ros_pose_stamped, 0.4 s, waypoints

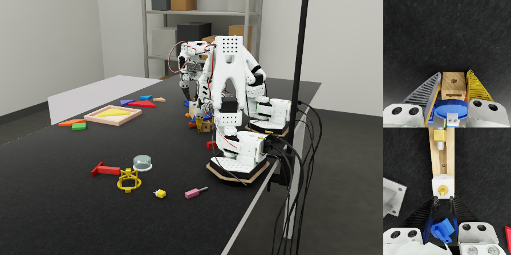R 249 -191 44, -7 4 -100, 79 61 -4, 8. L 140 -67 18, 16 -21 -97, 79 61 0, 25. Camera -224 738 340, 42 -84 -35, -89 -45 0
right_pose: {position: {x: 0.2486, y: -0.1913, z: 0.0445}, orientation: {x: -0.444, y: -0.895, z: 0.000, w: 0.041}}
right_gripper: {position: 0.0080}
left_pose: {position: {x: 0.1401, y: -0.0667, z: 0.0179}, orientation: {x: 0.438, y: 0.889, z: -0.060, w: 0.117}}
left_gripper: {position: 0.0250}

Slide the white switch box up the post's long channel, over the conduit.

right_pose: {position: {x: 0.2394, y: -0.1775, z: 0.0394}, orientation: {x: -0.444, y: -0.894, z: 0.005, w: 0.067}}
right_gripper: {position: 0.0073}
left_pose: {position: {x: 0.1390, y: -0.0657, z: 0.0158}, orientation: {x: 0.437, y: 0.890, z: -0.060, w: 0.117}}
left_gripper: {position: 0.0185}
